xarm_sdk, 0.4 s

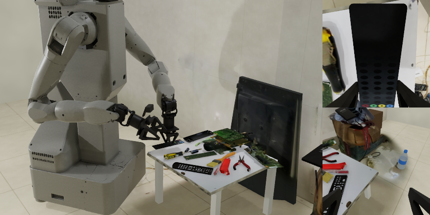R 449 -245 239, 94 0 -34, 0 -100 -1, 89. L 387 50 57, 0 0 -100, -74 67 0, 48. Camera 959 -1659 910, -32 88 -34, 94 34 0
right.set_servo_cartesian([449.0, -244.7, 238.6, -177.5, -70.1, -2.6])
right.set_gripper_position(844)
left.set_servo_cartesian([387.4, 49.8, 56.8, -179.8, 0.0, -132.2])
left.set_gripper_position(456)

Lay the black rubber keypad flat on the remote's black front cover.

left.set_servo_cartesian([407.2, 35.4, 62.4, -180.1, 0.1, -137.5])
left.set_gripper_position(322)
